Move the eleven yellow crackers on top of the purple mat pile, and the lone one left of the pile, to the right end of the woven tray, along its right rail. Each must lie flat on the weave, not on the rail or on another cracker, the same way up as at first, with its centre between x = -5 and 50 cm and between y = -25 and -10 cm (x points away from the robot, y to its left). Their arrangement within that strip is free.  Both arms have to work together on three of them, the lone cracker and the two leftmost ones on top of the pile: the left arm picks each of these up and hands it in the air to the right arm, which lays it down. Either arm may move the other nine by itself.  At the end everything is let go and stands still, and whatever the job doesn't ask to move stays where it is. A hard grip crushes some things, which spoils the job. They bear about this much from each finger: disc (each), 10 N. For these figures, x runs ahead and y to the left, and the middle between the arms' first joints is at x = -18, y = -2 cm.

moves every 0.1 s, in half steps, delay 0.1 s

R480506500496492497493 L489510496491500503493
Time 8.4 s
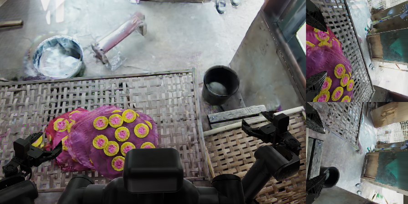C569 R605765336470557576594502535095e570757232 L382767313530558576592502462095e404734193

R462512499491486492493 L479522494481500507493
R425522499488476490494e535484463 L457538488472498511494
R398530500486472487500e542480459 L444552486467498515500
R381540495480468484500 L432568482461500515500
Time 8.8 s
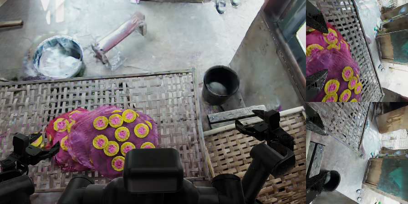C569 R592769336464564568588499547088e574756229 L374774311524573564593502463088e394729196

R373542496480464484500 L427574479459500515500
R370538498481462482500 L429576477457498515500
R370538498481462482500e561476533 L433576478457498515500
R386530500482464485500e562474551 L446566484459500515500
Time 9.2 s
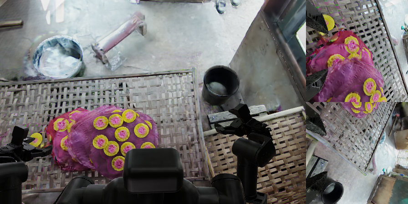C569 R566777336458577548574499567088e582752231 L359789307515590540593501464088e380721207

R407524500484468485500 L456558486461500513500
R437516503488474488500 L473540493470500511500
R455510504492478490500 L483530495476500510500
R483504505495488493500 L494516499487500506500
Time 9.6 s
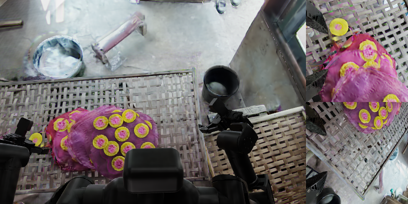C569 R552782335457584533560500580088e591749240 L352798304507598518593500464088e370715218

R495498503e514490515 L502504500
hold
hold
hold
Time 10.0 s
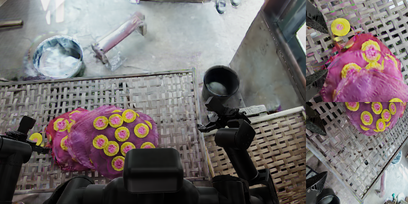C569 R551782336457585531559500581088e593747243 L352798304506598516593500464088e369714221

hold
R493498503502498500500e500500502
R478496510504492501500e504498511
R454492516506482499500e510492526
R437488521509474497500e515484539
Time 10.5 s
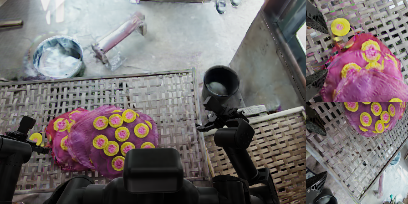C569 R546781337455584530554498584088e594746246 L352798304506598516593500464088e369714221

R421486523511466498500e520478550
R411486521513462498500e525470557
R406488514513460498500e528462562
R408492502513460496500e529454564
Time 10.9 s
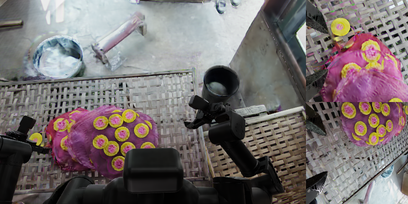C569 R527779340448582524530491595088e598741256 L352798304506598516593500464088e369714221

R416496491511462498500e532446562
R426502481506466499500e534438559
R445510476504472499500e535432553
R462512471500478500500e535428545
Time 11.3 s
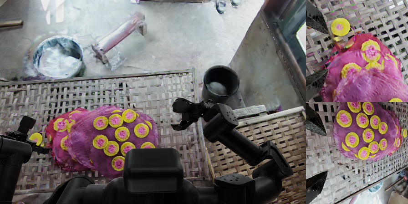C569 R510779336442580514506487599088e604730267 L352798304506598516593500464088e369714221

R483516471498488502500e535426534
R500514478496496501500e532426524
R515514482491504503500e530430515
R524510492491512503500e529434507
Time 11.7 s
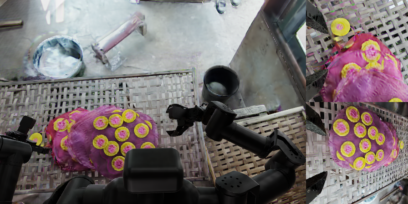C569 R506783329438578507502492600088e610716272 L352798304506598516593500464088e369714221

R533508500493518503500e526440501
R533504506493518503500e523446496
R537504511493520503500e519456493
R532500514495520503500e516464491
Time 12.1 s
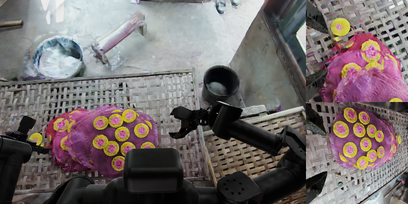C569 R512784328437577511515498599088e614706272 L352798304506598516593500464088e369714221

R527500511498516502500e512474492
R517500509498508500500e507486495
R507498505e502494498
R503498505
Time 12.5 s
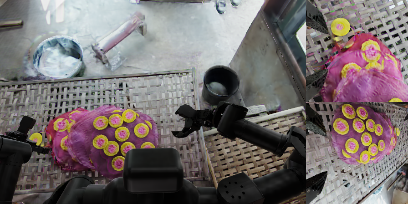C569 R515784330437577514522500598088e616702271 L352798304506598516593500464088e369714222

hold
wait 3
R483504507502500502500 L482512511498502500500
R463506512501500504500 L464524520
R427510520501498508500 L435546537498506500500
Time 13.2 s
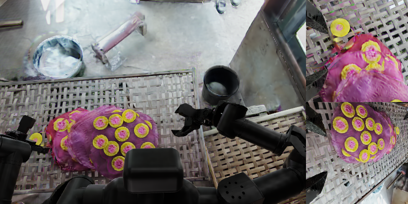C569 R512784331437576515522499597088e614704274 L349801306506599516593500463088e368714226

R404514528500496510500 L414564550498508500500
R400514527502496511500 L410570547496506499500
R406512526502496511500 L422568541496506499500
R432508518501496508500 L448552528
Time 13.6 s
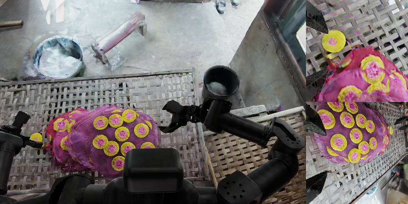C569 R495787337431571514520500598088e606711283 L334815315509599513591498458088e366713240

R453506514501498506500 L472538519498504502500
R479504506 L491518515
R492502501 L501506508
L499498504
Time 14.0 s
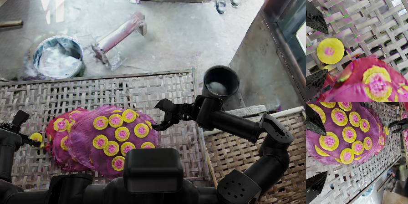C569 R489788339430570514519500598088e602714286 L330820317508599512590498456088e367716248

hold
hold
R484502520503506507500 L500516500502500498500
R473504540504512511500 L500530500
R452514567503516515500 L505534497
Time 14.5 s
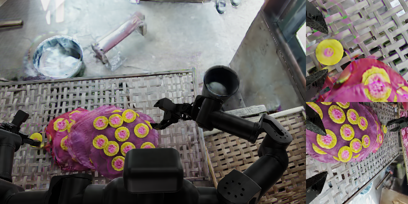C569 R487788343428566519524499597088e599717287 L330822317509599513590498456088e368717248

R431516591505520519500 L504526501
R425516590505522519500 L500512502500500500489
R429516579505520519500 L500502502500500500489
R446512555505516517500 L500498502500500500483
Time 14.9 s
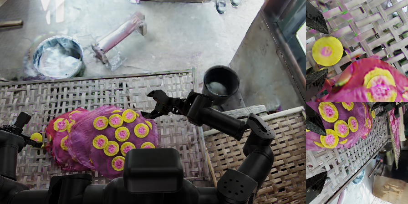C569 R474790362423555533538498592088e589725290 L330826317509599513590497456082e369720249

R460510534503514515500 L500498502500500500488
R480506511501508508500 L500496502500500500492
R492504501 L500496500500500500495
L500488498
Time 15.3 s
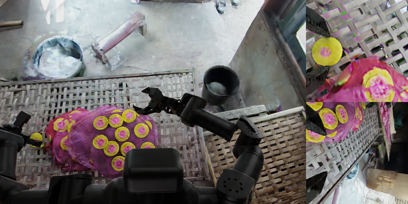C569 R469791366422550538544500590088e583730291 L331824317510599513590497456072e369719249

L500482498
L496470499
L498466500
L496478499
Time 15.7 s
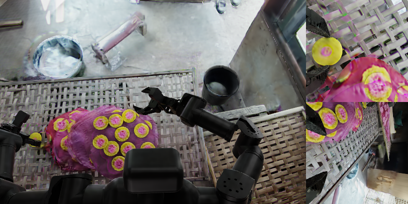C569 R469791366422550538544500590088e583730291 L331820317510599513590497456072e367717248

L498492500
hold
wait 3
L506480503
L511462506
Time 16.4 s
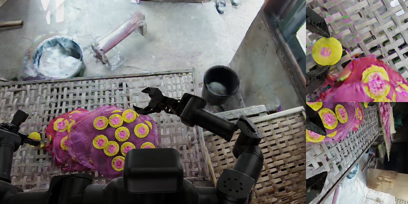C569 R469791366422550538544500590088e583730291 L331818317510599512590496456072e366714247

L541444523
L571440535
L601446550
L610456556
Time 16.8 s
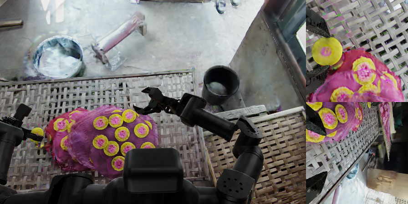C569 R469791366422550538544500590088e583730291 L343807323509599512590497457072e365711247

L619466562
L623472564504502501500
L627478565
L626478567
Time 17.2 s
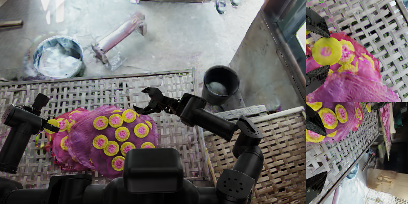C569 R469791366422550538544500590088e583730291 L366802333508599512590498457072e368715254

L628480569
L628482569
L628486567502502500500
L616480567
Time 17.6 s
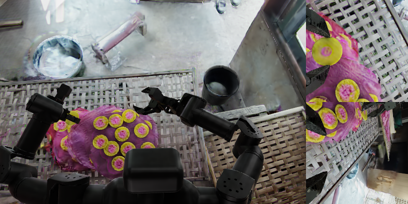C569 R469791366422550538544500590088e583730291 L391800344509599512590497456072e375720269

L622482568e539464604
L637484573e558480608
L639484573e573496602
L630488568502502502500
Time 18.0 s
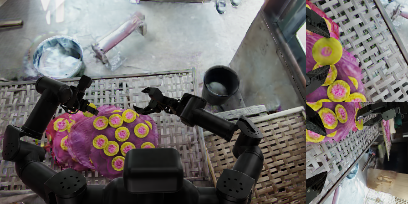C569 R469791366422550538544500590088e583730291 L416799355508599512590498457072e384717286

L620496556
L627500549
L626502544
L629502541
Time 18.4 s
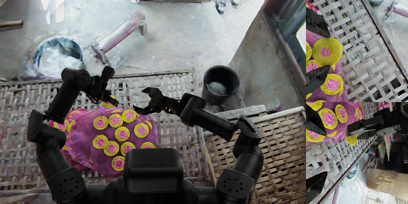C569 R469791366422550538544500590088e583730291 L440799365506599512590500456072e401718300

L614502532e577484546
L600502522e563478535
L561502513
L546502502
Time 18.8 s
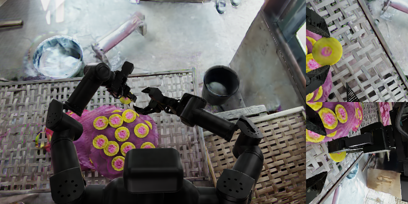C569 R469791366422550538544500590088e583730291 L460799370507599512590499456072e414717307

L520502500
L508500499e499492504
Le495492503
L497500504
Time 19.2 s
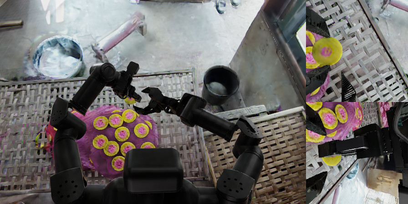C569 R469791366422550538544500590088e583730291 L463799369507599512590499456072e416716309

hold
hold
hold
hold
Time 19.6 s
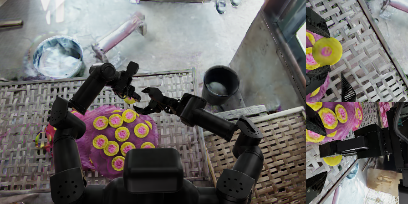C569 R469791366422550538544500590088e582730291 L463799370507599512590499456072e416716309

R484510507
R469520517
R454524518
R452528518498498498500
R461522512
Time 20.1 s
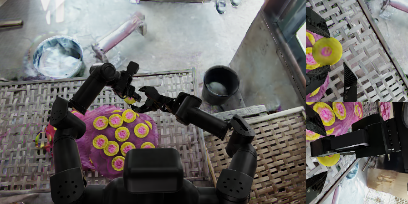C569 R462796370422550538544500590088e575732293 L463799370507599512590499456072e416716309

R470514509
R485510505500500500489
R492506501500500500489
R498502498500500500483
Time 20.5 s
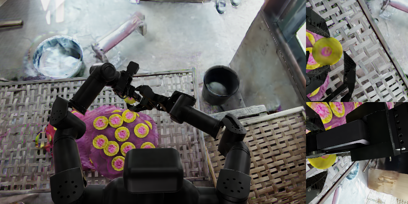C569 R458798372423551538544500590081e570733295 L463799370507599512590499456072e416716309

R501500496500500500488
R501502496500500500492
R502502498
hold
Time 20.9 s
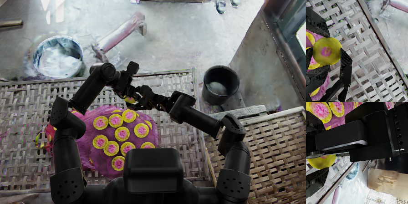C569 R458797372423550538544500590072e570733295 L463799370507599512590499456072e416716309

R500502498
R500502498
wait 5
L498498500502500502516
L498496500502500502516
L500488500500500500514
L498478500500500500506e487474506
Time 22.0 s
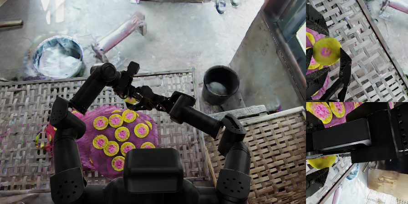C569 R458798371423551538544500590072e571733294 L463798370506599513590500456086e415715309

R523500498500504500500 L484470507e480464509
R545502496500508502500 L467466515
R585510511498514502500 L449474511
R613514526498518502500 L438488505
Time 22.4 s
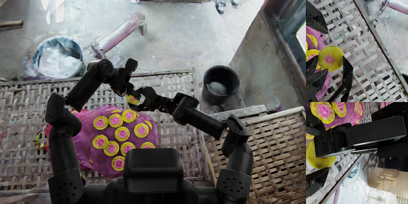C569 R466799371424550541548501588072e576733292 L459793371507599513590499456088e410710309

R629522549500522502500 L411500474500502502500
R630528559498522502500 L400504444498506500500e397486451
R625538565496522501500 L396516419496510497500e385484437
R621538572498522502500 L402520410496514499500
